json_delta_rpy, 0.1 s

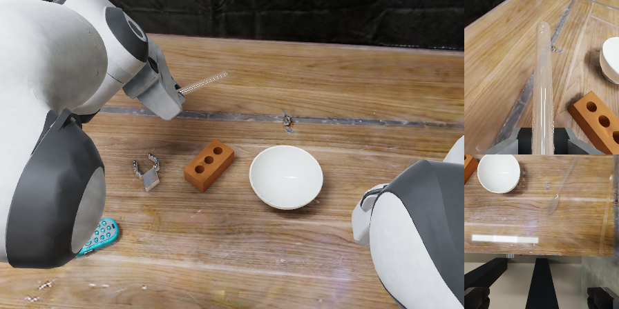R 330 -242 319, 0 0 -100, 2 -100 0, 78. L 718 122 126, 11 -52 -84, -92 -37 11, 15. Camera 111 -32 794, 57 4 -82, 7 -100 0

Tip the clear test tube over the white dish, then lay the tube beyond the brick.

{"left": {"position": {"x": 3.7, "y": 6.5, "z": -8.6}, "rotation": {"roll": 2.2, "pitch": -0.1, "yaw": 0.3}, "grip": 0.12}}
